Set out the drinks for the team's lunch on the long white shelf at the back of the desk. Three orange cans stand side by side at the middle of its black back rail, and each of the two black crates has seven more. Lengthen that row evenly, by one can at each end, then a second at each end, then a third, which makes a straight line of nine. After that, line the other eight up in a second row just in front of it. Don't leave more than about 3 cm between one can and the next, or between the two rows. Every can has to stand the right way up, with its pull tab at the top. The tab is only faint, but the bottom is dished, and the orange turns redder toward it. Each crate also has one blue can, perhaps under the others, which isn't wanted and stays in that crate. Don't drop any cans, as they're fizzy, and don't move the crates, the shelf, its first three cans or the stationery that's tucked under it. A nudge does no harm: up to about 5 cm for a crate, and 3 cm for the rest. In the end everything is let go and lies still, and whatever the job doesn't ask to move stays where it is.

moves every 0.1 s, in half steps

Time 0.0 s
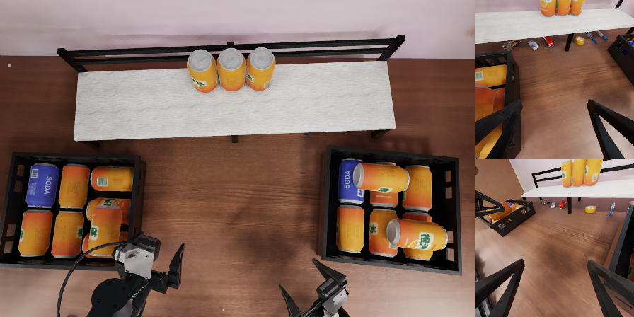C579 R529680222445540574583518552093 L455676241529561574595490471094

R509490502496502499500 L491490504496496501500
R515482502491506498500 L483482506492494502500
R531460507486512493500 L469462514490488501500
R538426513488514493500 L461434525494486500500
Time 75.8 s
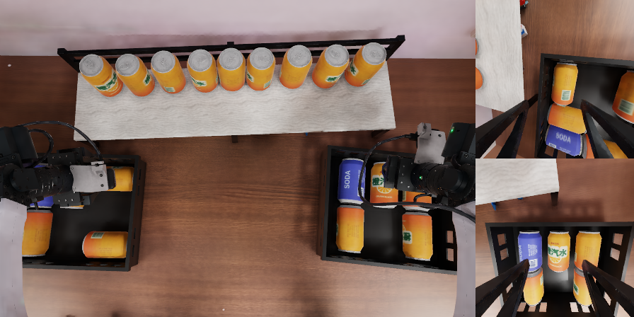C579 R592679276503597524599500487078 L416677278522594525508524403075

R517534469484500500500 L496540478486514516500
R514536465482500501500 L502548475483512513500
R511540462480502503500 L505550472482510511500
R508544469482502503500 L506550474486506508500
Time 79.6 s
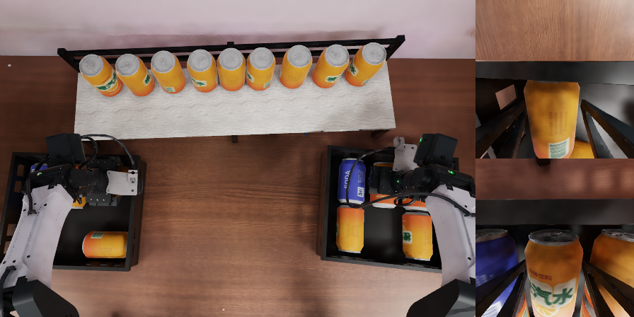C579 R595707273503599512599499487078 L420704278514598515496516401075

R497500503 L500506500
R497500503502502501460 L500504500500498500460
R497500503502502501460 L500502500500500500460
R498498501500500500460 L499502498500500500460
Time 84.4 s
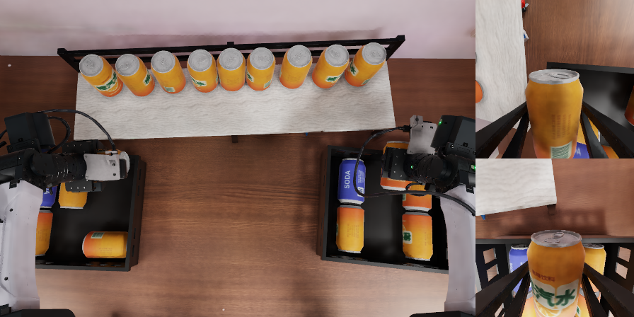C579 R594686284506596528599497487065 L421680285523594524506523403066

R470446543533496502490 L537450571518484473490
R463444543533496502490 L547446577522484472490
R462444543533496502490 L553446577525484471490
R462444543534496504490 L558448580525486471490
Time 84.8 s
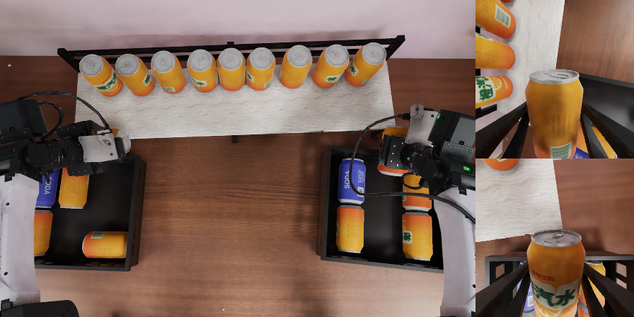C579 R592681293508590543599497487065 L424673296530588537517533407066

R461438547540494502490 L571456575523486463490
R460430554544494503490 L577462573522482457490
R456422553548494502490 L583460565523480453490
R454420547550494502490 L587462550518480448490
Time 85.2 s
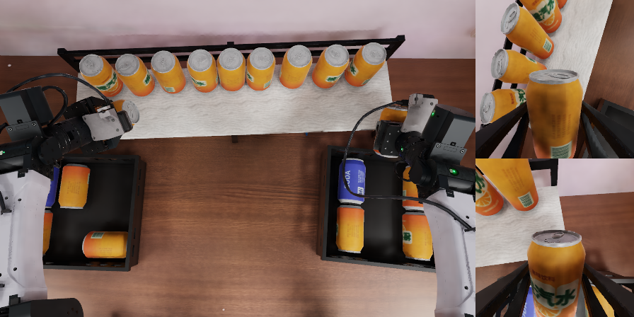C579 R589675304510578562599498488065 L431667310539574555532545417066

R452420537548494502490 L592468528513482447490
R454424529548492502490 L594456519517482446490
R454426522548492502490 L596446504519482446490
R455430518548492502490 L598434495519482446490
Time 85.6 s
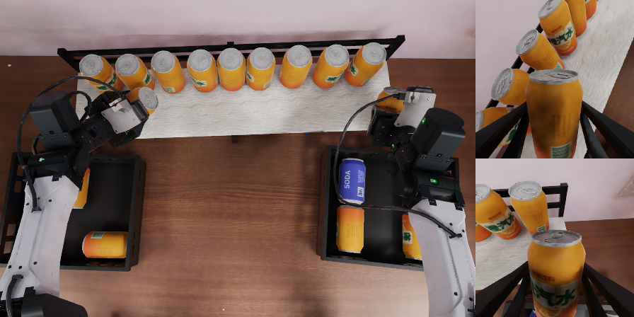C579 R585668312510559580599499489065 L442667316547556568551546427066

R454434514548494500490 L596434488517480446490
R455438512548494500490 L592442487516478448490
R457450509546494501490 L589452485513478447490
R463460508543496499490 L583458487513478447490
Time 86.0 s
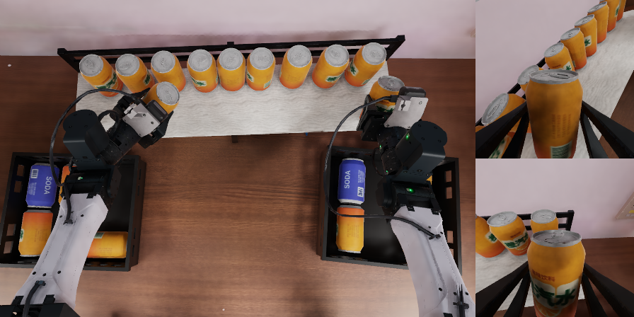C579 R579663316509537593600500491065 L457662316553534578567540437066

R464468505541496500490 L578470488511476448490
R464480505539498498490 L572480492509474448490
R464496503537498499490 L568484493509474448490
R464514503533498500490 L565494496507472449490
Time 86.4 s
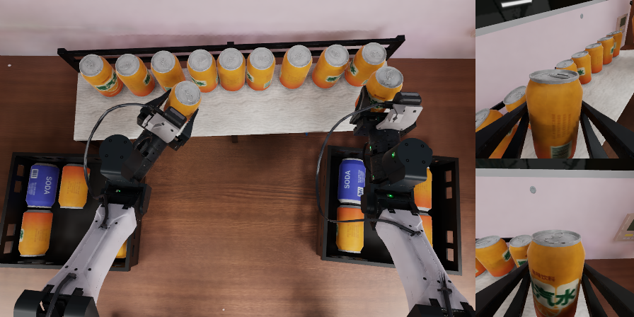C579 R574655318508509599600500492065 L471657315553510584579529446066

R465528499527498501490 L560510499503472450490
R465528499527498501490 L554520502502470450490
R467530500525498500490 L546510511504470451490
R469534502521498501490 L541500516508472452490
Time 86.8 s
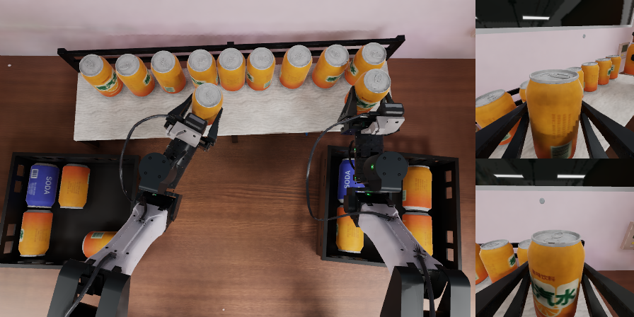C579 R570658319506491599600500494065 L483659314547494588588512454066

R478546504513498501490 L526510522506474461490
R486548508506500500490 L514514529507476469490
R491532504 L501494527507480478490
R495516503 L495486522508484483490
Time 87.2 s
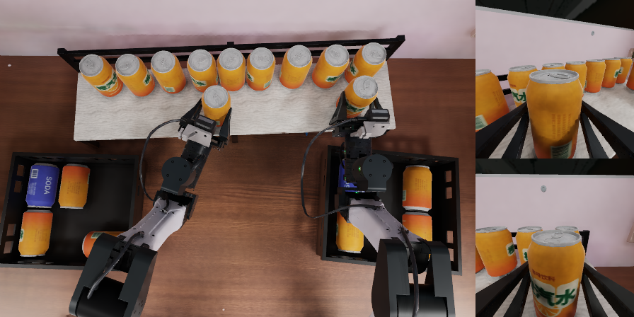C579 R568667321506490599600500494065 L486668317540492591592502460066

R495498503508500500490 L496478517511488487490
R495494505510500499490 L500484515510490491490
R495498505508500500490 L501492512508492492490
R496494507508500500490 L501494510507492494490
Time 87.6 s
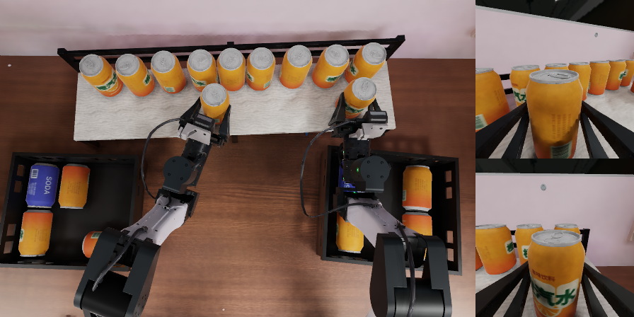C579 R568669321506489599600500494065 L485668318537489592593501462066

R496494507 L500494508507492494490
R496498507 L498498507503492495490
R497502505502500499490 L496504507503492495490
R499508504 L496510507501492496490
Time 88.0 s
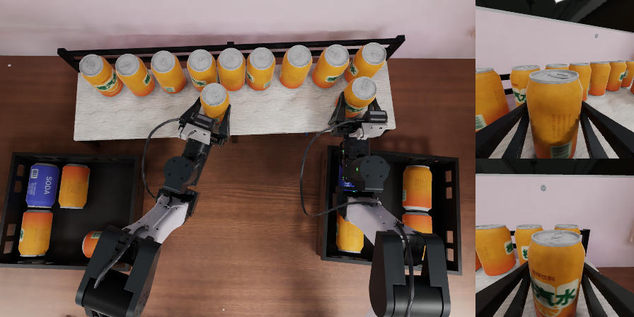C579 R568669321506488599600500494065 L485668319537488592593500463066

R499510504 L494512508501492498490
R499508504 L496512507499492498490
R499508504 L498512507499492498490
R499508502 L498512507499492498490
R499508502 L498512507499492498490
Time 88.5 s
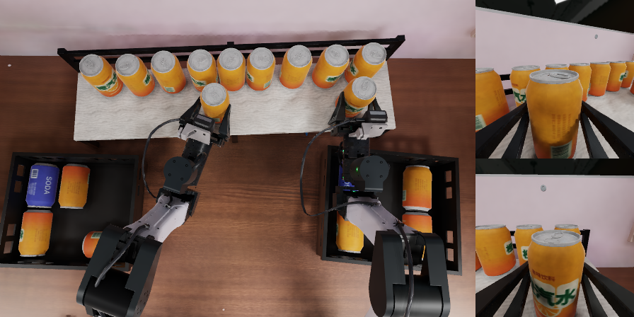C579 R568669321506488599600500494065 L485668319537488592593500463066

R499508502 L498512507499492498490
R499508502 L495512505499492498490
R499508502 L497512503498494499490
R498508501 L498512501
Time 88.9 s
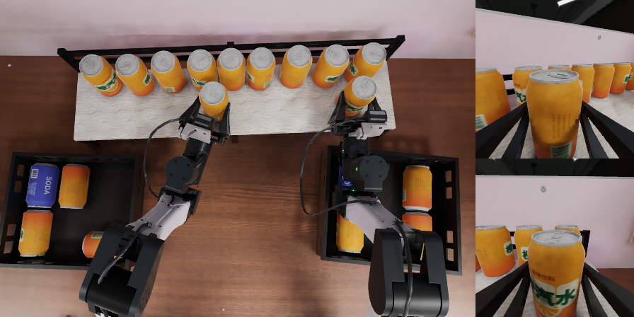C579 R568669322506486599600500494065 L485668320534486593594500465066

R498508501 L498512501
R498508501 L498512501
R498508501 L498510501
R500508500 L500510500
R500508500 L500510500
R500508500 L500510500
R500508500 L498510501
R500508500 L500510500
R500508500 L500510500
R500506500 L500510500
R499506498 L500508500
R499506498 L502508499
R499506498 L502508499
R499506498 L500508500
R499506498 L500508500
R500506500 L500508500
R500506500 L500508500
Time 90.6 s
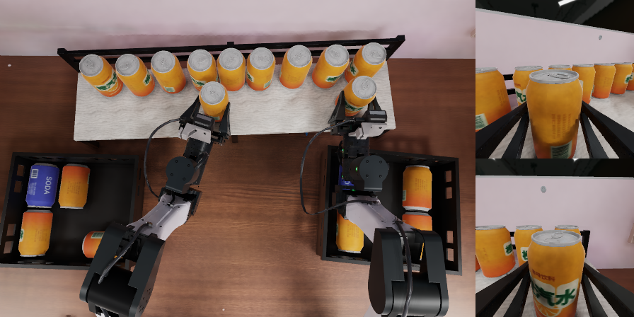C579 R568669322506486599600500494065 L485668320534486593594499466066

R499506498498500501514 L500508500498500501514
R499506498498500501509 L500508500498500501510
R499506498498500501507 L500508500498500501508
R499492498 L503482495
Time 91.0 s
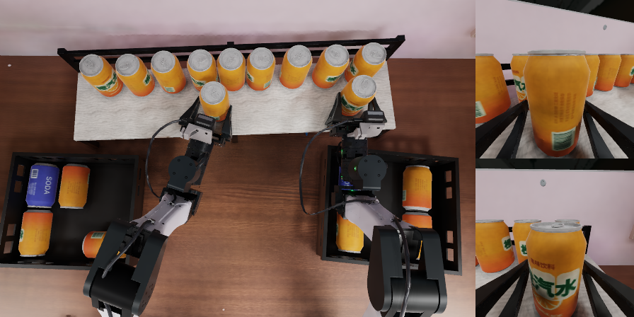C579 R568672322506488599600500494074 L484674320533491594594499467075

R499484498 L503466495508502498500
R499484498 L503468495508502498500
R499484498 L501468496508502498500
R499484498 L501470496506502498500
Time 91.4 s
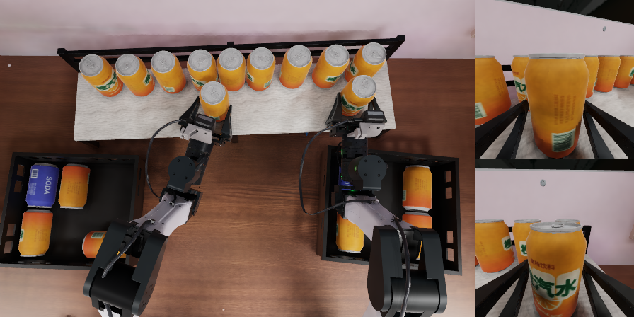C579 R568672322506488599600500494074 L484673320533490594594499467075

R499486498 L501474496
R498480486 L497470482506502498500
R497474474506500498500 L492474469
R497470457506500498500 L484488446
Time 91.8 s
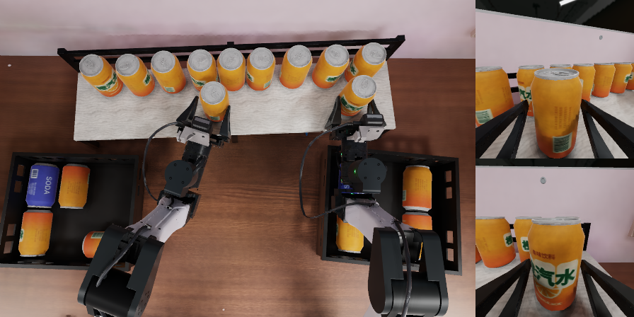C579 R568673319506490599600500494074 L483668317533486594594499467075

R497464449508500500500 L478500429
R498466461508500500500 L483506449
R502470458506500498500 L473510453495502505500
R507476447502500499500 L464510447492504510500
